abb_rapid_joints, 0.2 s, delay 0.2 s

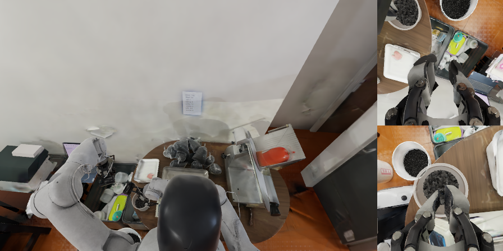R joints -3 -109 -9 -66 -7 7 50, 323 308 151, 10 55 -83, 98 -17 0, 7. L joints -70 -51 96 -82 115 -13 78, 349 460 297, -24 -12 -96, -46 89 0, 18. Camera -42 -8 1214, 69 4 -72, 8 -100 2
T_ROB_R: MoveAbsJ [-2.9,-108.6,-8.7,-65.7,-7.0,6.7,49.9], vmax, fine, tool0;
T_ROB_R: g_MoveTo 6.8;
T_ROB_L: MoveAbsJ [-69.7,-50.7,95.8,-81.9,114.8,-12.9,77.8], vmax, fine, tool0;
T_ROB_L: g_MoveTo 18.1;

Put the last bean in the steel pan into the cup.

T_ROB_R: MoveAbsJ [-8.3,-112.0,-12.9,-58.3,-9.3,4.1,45.3], vmax, fine, tool0;
T_ROB_R: g_MoveTo 0.0;
T_ROB_L: g_MoveTo 19.2;
